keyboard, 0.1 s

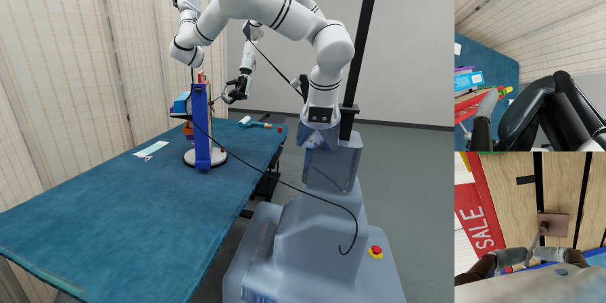R -26 182 1019, -94 21 -27, 25 96 -10, 6, tips -1 99 112, -14 107 145, -15 87 76, -34 79 72, -51 80 66. L -153 -96 986, -24 41 88, 22 -86 47, 88, tips 6 71 142, 17 149 151, 21 87 84, 37 78 73, 54 80 67. Camera 486, 0 40 92, 100 1 0

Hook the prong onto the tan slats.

R> d1 f3 j3 x6
